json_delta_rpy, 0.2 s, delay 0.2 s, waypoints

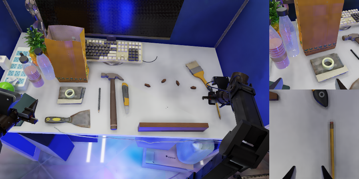R 385 -506 85, 35 -14 -93, -10 -99 11, 30. L 335 299 201, 88 -33 -34, -35 -94 0, 61. Camera 0 -5 846, 50 -12 -86, -7 -99 10

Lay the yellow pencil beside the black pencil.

{"right": {"position": {"x": -8.4, "y": -50.9, "z": -13.6}, "rotation": {"roll": 1.2, "pitch": 1.5, "yaw": 0.8}, "grip": 0.33}, "left": {"position": {"x": 0.1, "y": -0.3, "z": 0.2}, "rotation": {"roll": 0.1, "pitch": 0.4, "yaw": 0.4}}}
